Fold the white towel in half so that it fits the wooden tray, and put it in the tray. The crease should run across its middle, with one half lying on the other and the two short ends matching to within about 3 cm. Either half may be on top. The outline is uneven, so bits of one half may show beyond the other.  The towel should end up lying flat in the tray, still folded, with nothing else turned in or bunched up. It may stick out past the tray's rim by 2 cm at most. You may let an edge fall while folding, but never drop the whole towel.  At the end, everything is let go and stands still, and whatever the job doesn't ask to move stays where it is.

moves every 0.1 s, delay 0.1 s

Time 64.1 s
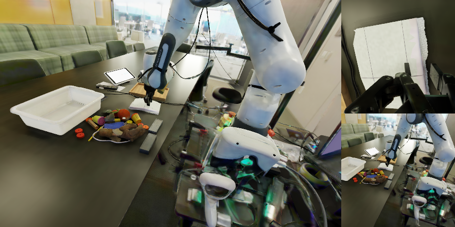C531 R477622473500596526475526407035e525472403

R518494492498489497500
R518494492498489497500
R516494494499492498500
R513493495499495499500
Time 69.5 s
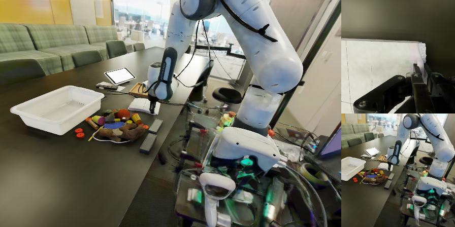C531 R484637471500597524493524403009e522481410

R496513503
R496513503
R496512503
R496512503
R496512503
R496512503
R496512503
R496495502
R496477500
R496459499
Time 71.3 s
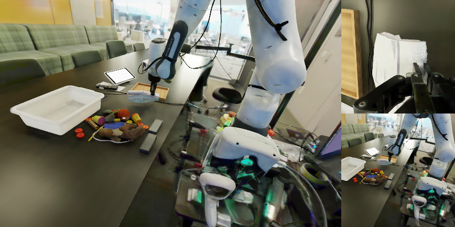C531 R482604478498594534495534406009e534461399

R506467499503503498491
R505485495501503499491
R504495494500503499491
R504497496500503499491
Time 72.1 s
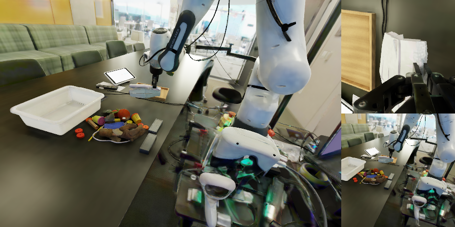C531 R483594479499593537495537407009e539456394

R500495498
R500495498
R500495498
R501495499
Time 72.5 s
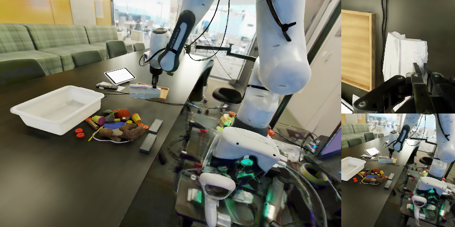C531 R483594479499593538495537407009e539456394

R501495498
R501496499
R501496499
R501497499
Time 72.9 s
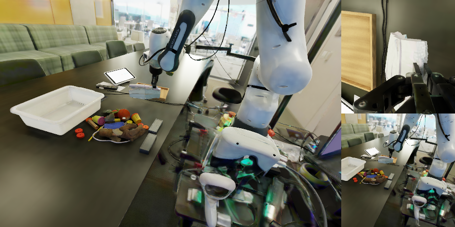C531 R483594479500592538494538408009e539456393

R501497499
R501497499
R501497499
R501497500
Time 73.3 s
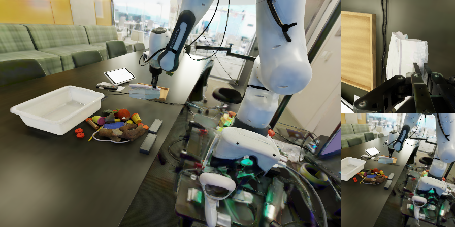C531 R483594479500592538494538408009e539456393

R501497500
R500497500
R500497500
R500498500
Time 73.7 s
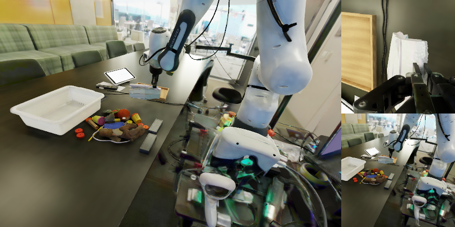C531 R483593479500592538493538408009e539455393

R500498500
hold
hold
hold
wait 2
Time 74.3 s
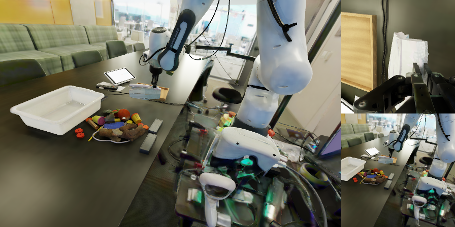C531 R483593479500592538493538408010e539455393

hold
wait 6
R501501515
R501502530
R502503544500501500491
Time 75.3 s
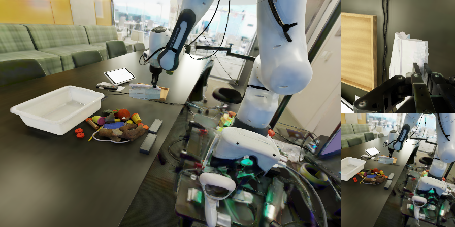C531 R484592479501592538493538408010e539455393

R500505541
R497509545
R494512546499499499491
R493514551499500499491
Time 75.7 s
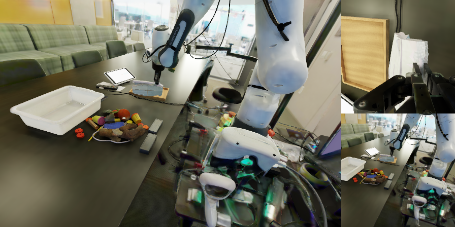C531 R486591490501592539490539408010e540457398

R493513543
R493514545
R493515547
R493515552499499500491
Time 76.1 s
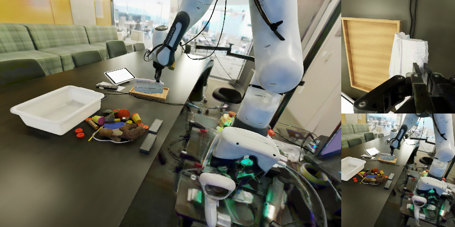C531 R487591502503592539489539409010e538461404

R493514543
R493515545
R492516546
R492517551498499501491
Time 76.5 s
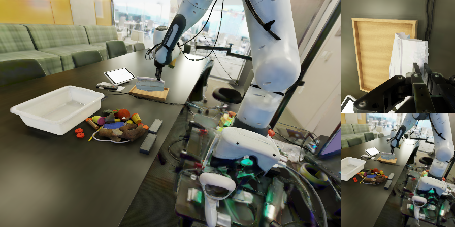C531 R488591512503592540488540409010e538464409

R493516542
R493517545
R493518546499499501491
R492518551
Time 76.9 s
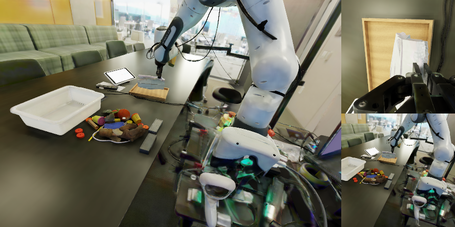C531 R489592524504592540487540409010e538470415

R492518542
R492522544498499501491
R493525545
R493527549498499502491
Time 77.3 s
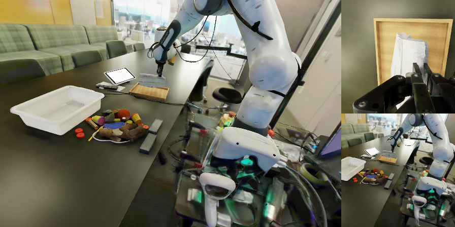C531 R489593537505591541486541410010e537477422

R494534550498499502491
R495541550498499502491
R495545546498498503491
R493551532497498503491
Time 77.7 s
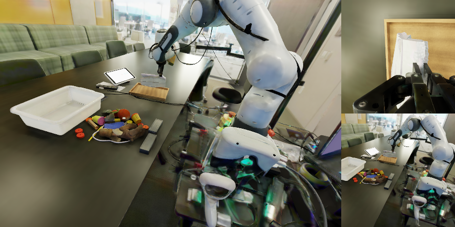C531 R491597549507591540485541410010e538487429

R491556519496497503491
R489557500494498503491
R487555485493498504491
R489545482493498504491
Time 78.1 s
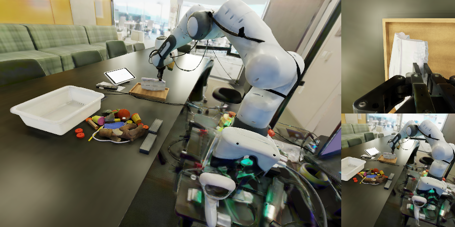C531 R490609553507592538486539409010e537498434

R490544478493498504491
R492544476492498504491
R494540479493498504491
R496541479493499504491
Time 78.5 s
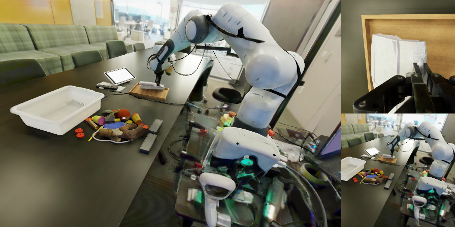C531 R488617547506594534486534407009e536502435

R498539481493499504491
R498537483493499504491
R498534485494499504491
R498531488494499504491
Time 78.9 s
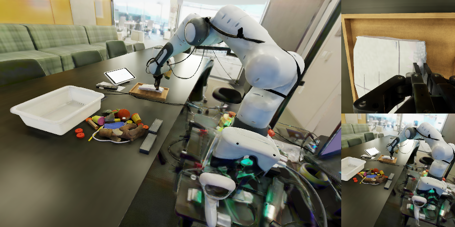C531 R487624542506595530486530406009e536504435

R499529490495498504491
R499527492496498504491
R499526493496498504491
R498526494496498504491
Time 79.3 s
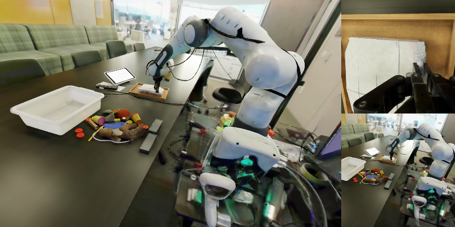C531 R487628540506596528485528405009e536506435

R497526494496498505491
R497525495497499505491
R497522497497499505491
R497520499498499504491
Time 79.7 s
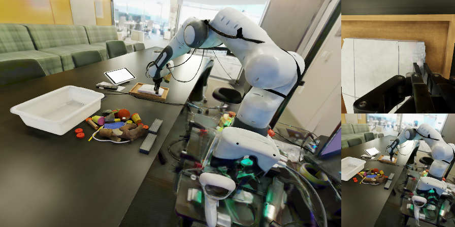C531 R487631538506596526485527405009e536507436

R497518500498498505491
R496517500498498505491
R496517500498498505491
R496517500498498504491
R496517500498498504491
R496517500498499504491
R496517500498499504491
R496517500498499504491
R497517500498499504491
R497517500498499504491
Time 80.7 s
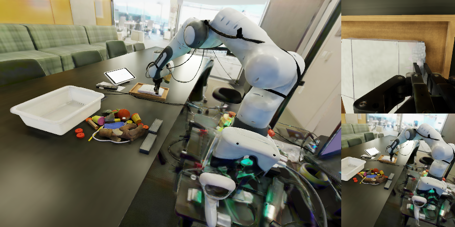C531 R487631538505597526485526405009e536507436

R497515501499498504491
R497512502499498504491
R497511502499498504491
R497510502500499504491
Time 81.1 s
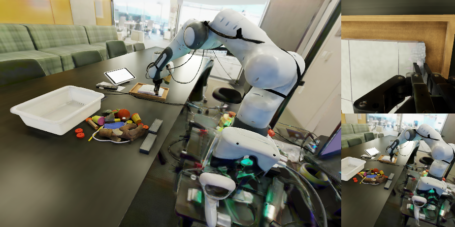C531 R487633538505597525485525404009e536508436

R497510502500499503491
R497510502500499503491
R497510501500499503491
R497510501500499503491
R497510501500499503491
R497510501500499503491
R497510501500499503491
R497510501500499503491
R498507502
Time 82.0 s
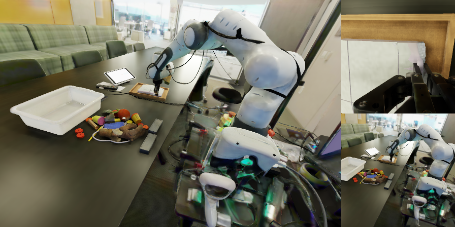C531 R487634538503597525485525404009e536509436

R499504502
R499503501
R499503500
R499503500
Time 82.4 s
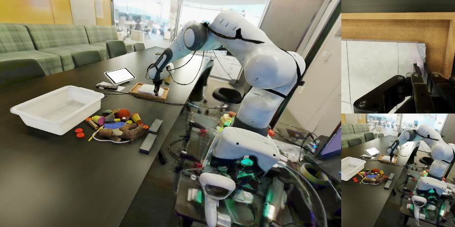C531 R486635538502597525485525404009e537510437

R499503500
R500502500
R500502500
R500502499500499500517
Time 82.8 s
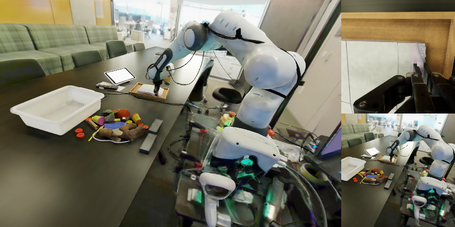C531 R486635538502597525485525404009e537510437

R500502499500499500517
R500502499500499500516
R501502499499500500508
hold
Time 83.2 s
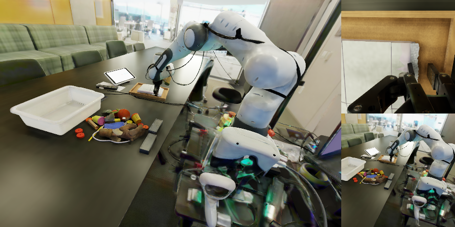C531 R486635538501597525486525404026e537510437

hold
hold
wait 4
R501485496
R500470493
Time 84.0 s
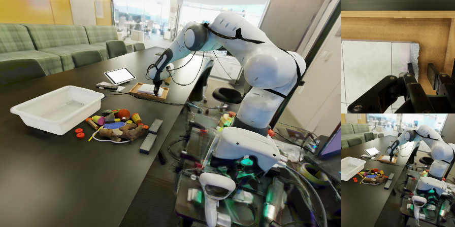C531 R486635538501597525486524404026e537510437

R495454487
R492442479
R485435467
R480433456
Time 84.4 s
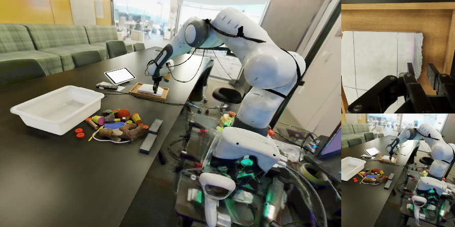C531 R483627539499597526486526404026e537505436

R476434449498501497500
R475436446498502497500
R488453457499503497500
R501469470499504497500
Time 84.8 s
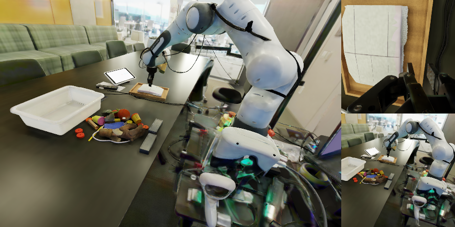C531 R471610530498597525488524404026e534493430

R513484482500504497500
R518492490500504497500
R517494492501504497500
R513492492501504498500
